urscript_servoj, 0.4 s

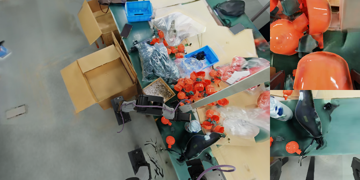R joints -14 74 90 -79 -6 -11, 272 -257 614, 46 -1 -89, -2 -100 0, 90. L joints -30 118 63 -6 -37 -26, 427 74 336, 63 33 -70, 19 -95 -26, 85. Camera 46 42 1336, 10 26 -96, 94 -35 0
servoj([-0.2437, 1.2958, 1.5654, -1.3783, -0.1005, -0.1984]) # right
rq_move(0) # right
servoj([-0.5277, 2.0678, 1.1070, -0.1087, -0.6448, -0.4513]) # left
rq_move(15) # left

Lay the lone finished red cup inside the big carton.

servoj([-0.5287, 2.0677, 1.1068, -0.1062, -0.6267, -0.4341]) # left
rq_move(17) # left
